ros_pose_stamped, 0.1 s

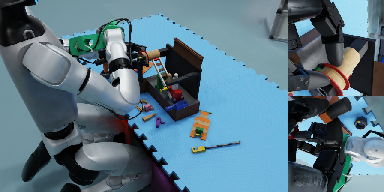R 212 60 178, 0 5 -100, 7 100 5, 12, tips 8 77 123, 4 99 117, -42 46 51. L 357 78 146, 12 -97 20, -99 -11 6, 17, tips -4 -77 127, -5 -101 122, -46 -48 60. Camera -94 -681 655, 41 67 -62, 85 -53 0
right_pose: {position: {x: 0.2120, y: 0.0600, z: 0.1782}, orientation: {x: -0.037, y: -0.999, z: -0.027, w: 0.002}}
right_gripper: {position: 0.0124}
right_thumb: {thumb_x: 0.0077, thumb_y: 0.0769, thumb_z: 0.1232}
right_index: {index_x: 0.0043, index_y: 0.0989, index_z: 0.1170}
right_middle: {middle_x: -0.0422, middle_y: 0.0459, middle_z: 0.0510}
left_pose: {position: {x: 0.3569, y: 0.0778, z: 0.1455}, orientation: {x: 0.489, y: -0.403, z: 0.564, w: 0.530}}
left_gripper: {position: 0.0166}
left_thumb: {thumb_x: -0.0041, thumb_y: -0.0770, thumb_z: 0.1266}
left_index: {index_x: -0.0050, index_y: -0.1005, index_z: 0.1218}
left_middle: {middle_x: -0.0461, middle_y: -0.0478, middle_z: 0.0600}

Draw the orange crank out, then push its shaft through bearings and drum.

right_pose: {position: {x: 0.2121, y: 0.0600, z: 0.1783}, orientation: {x: -0.037, y: -0.999, z: -0.028, w: 0.002}}
right_gripper: {position: 0.0000}
right_thumb: {thumb_x: 0.0076, thumb_y: 0.0762, thumb_z: 0.1234}
right_index: {index_x: 0.0043, index_y: 0.0990, index_z: 0.1170}
right_middle: {middle_x: -0.0422, middle_y: 0.0459, middle_z: 0.0509}
left_pose: {position: {x: 0.3571, y: 0.0765, z: 0.1460}, orientation: {x: 0.486, y: -0.407, z: 0.559, w: 0.534}}
left_gripper: {position: 0.0000}
left_thumb: {thumb_x: -0.0041, thumb_y: -0.0773, thumb_z: 0.1264}
left_index: {index_x: -0.0051, index_y: -0.1008, index_z: 0.1219}
